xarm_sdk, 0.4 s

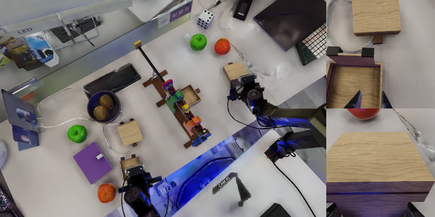R 334 -355 16, 75 -35 -56, -42 -91 0, 62. L 323 240 69, 68 -29 -68, -40 -92 -1, 22. Camera 277 158 1062, 17 -16 -97, -63 -77 1
right.set_servo_cartesian([333.9, -354.8, 15.9, -179.8, -56.1, -25.1])
right.set_gripper_position(625)
left.set_servo_cartesian([322.8, 240.5, 69.3, -179.6, -47.4, -23.7])
left.set_gripper_position(223)

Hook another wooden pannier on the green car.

right.set_servo_cartesian([333.6, -355.2, 15.9, -179.8, -56.1, -25.4])
right.set_gripper_position(207)
left.set_servo_cartesian([308.2, 234.5, 53.4, -179.8, -44.6, -24.9])
left.set_gripper_position(214)
